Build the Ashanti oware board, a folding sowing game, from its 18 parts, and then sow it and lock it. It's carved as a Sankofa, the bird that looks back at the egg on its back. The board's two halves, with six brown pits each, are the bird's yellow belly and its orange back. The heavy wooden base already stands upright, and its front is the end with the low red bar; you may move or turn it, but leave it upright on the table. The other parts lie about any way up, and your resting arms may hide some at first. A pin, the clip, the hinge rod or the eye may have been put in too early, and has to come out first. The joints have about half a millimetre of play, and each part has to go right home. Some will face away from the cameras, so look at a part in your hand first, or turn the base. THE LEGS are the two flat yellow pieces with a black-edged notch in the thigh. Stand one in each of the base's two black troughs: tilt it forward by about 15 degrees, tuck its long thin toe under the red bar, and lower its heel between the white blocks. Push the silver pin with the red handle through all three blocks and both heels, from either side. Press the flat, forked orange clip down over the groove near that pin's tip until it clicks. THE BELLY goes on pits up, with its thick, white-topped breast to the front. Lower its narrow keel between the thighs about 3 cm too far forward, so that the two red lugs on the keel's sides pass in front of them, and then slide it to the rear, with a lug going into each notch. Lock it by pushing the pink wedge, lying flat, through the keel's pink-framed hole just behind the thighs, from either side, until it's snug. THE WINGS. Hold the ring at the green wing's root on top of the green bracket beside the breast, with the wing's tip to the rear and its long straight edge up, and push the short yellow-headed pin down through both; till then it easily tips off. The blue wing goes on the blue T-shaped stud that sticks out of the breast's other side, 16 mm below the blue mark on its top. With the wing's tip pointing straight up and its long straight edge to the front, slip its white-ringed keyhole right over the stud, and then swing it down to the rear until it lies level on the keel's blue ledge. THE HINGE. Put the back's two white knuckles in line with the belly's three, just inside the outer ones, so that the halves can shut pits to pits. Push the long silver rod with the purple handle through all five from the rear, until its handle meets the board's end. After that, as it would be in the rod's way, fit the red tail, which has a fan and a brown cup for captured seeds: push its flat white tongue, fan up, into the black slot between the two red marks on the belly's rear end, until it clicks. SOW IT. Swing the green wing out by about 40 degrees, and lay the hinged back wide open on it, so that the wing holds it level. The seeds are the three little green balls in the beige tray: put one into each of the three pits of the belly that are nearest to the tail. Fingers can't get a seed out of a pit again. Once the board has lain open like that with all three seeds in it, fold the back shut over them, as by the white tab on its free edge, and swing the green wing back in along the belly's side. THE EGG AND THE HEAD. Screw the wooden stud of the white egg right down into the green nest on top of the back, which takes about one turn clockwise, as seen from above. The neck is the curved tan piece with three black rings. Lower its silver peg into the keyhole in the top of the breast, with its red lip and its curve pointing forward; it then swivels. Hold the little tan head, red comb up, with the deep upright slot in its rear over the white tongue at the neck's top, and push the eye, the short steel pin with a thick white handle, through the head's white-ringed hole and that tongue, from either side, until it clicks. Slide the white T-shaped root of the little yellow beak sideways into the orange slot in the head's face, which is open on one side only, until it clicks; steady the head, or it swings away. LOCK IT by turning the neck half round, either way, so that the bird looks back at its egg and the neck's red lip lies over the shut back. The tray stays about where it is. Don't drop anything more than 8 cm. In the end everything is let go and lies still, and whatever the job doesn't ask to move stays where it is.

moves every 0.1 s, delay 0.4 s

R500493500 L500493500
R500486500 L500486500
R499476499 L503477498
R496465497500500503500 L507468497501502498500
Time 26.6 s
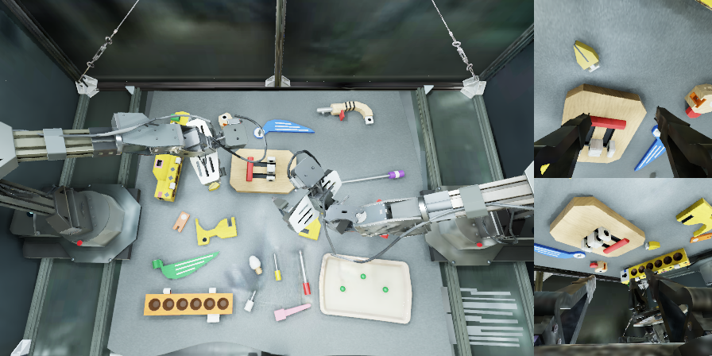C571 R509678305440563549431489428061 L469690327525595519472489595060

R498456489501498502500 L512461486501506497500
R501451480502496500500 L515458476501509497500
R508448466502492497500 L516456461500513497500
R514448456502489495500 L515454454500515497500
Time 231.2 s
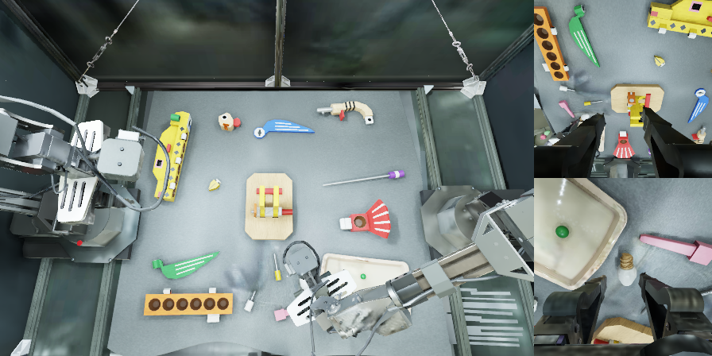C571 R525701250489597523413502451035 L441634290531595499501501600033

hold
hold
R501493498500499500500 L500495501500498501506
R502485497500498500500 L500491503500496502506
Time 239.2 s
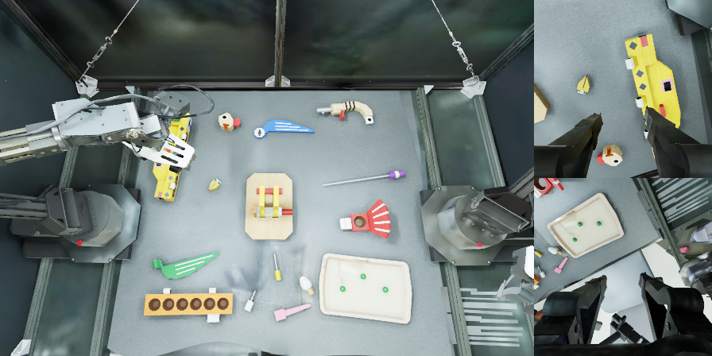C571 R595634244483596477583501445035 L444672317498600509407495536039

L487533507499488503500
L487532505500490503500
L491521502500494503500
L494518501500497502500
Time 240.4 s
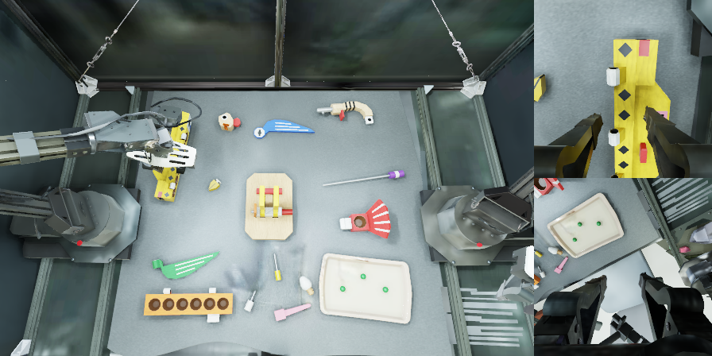C571 R595634244483596477583501445035 L437695322491599507401490512039

L496509499
L497508500
L497508500
L497505500
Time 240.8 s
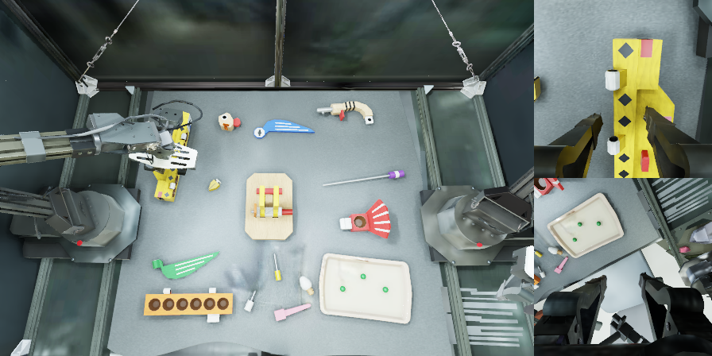C571 R595634244483596477583501445035 L437697322491599507401490512039

L497503499
L497502499
L497501499
L498501499
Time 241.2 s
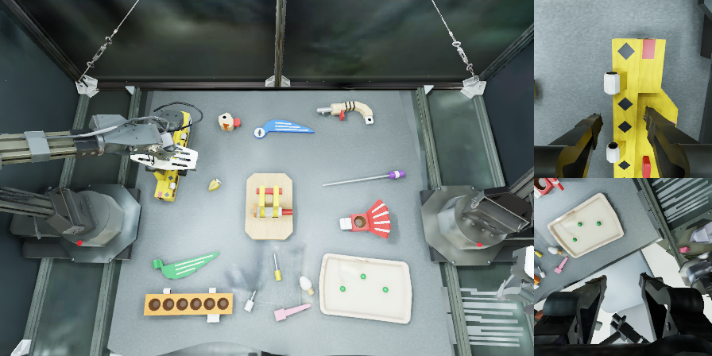C571 R595634244483596477583501445035 L437699322491599507401490512039

L498501499
L497501499
L498501499
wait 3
L500500500500500500461
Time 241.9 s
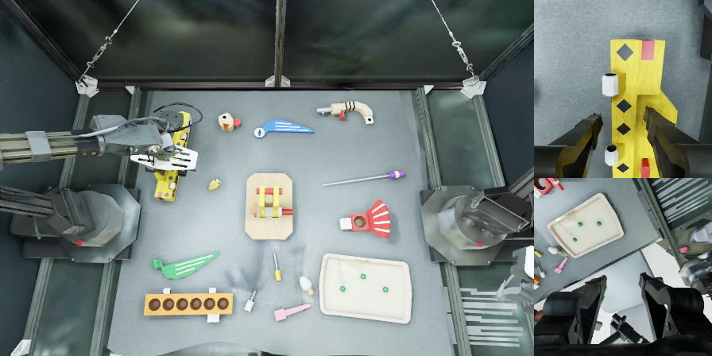C571 R595634244483596477583501445035 L437700322490599507401489512039

L500499500500500500461
L500500500500500500475
L500500500500500500479
L500500500500500500479
L500500500500500500479
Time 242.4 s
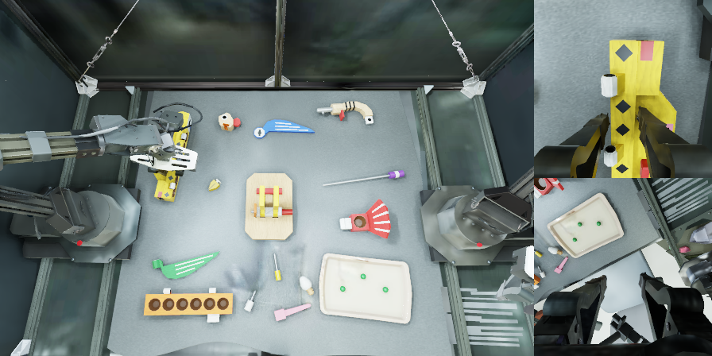C571 R595634244483596477583501445035 L437700322490599507401489512022

L500495500
L500491500
L501486501
L504481502
L506479503501501497490
L507479504501501497490
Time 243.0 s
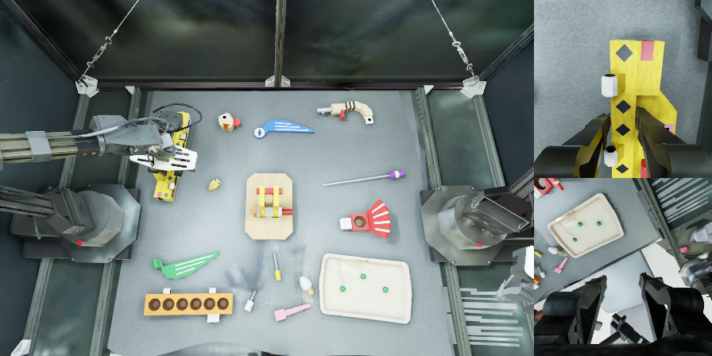C571 R595634244483596477583501445035 L435700321488599506401487512022

L507485504501501497490
L506490503
L506493504501501497490
L506494504501501497490
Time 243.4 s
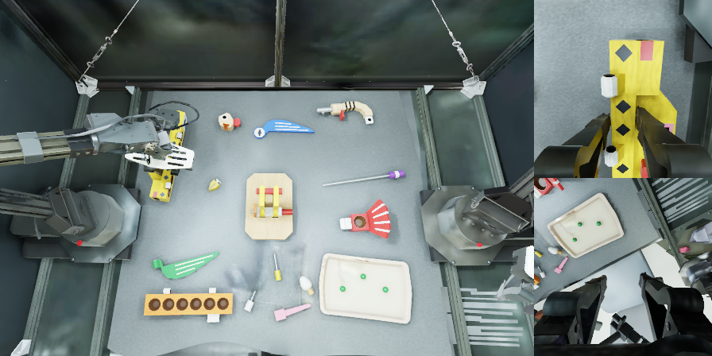C571 R595634244483596477583501445035 L435695321488599506402487511022

L506494504502501498490
L506494504
L506495503
L504497501
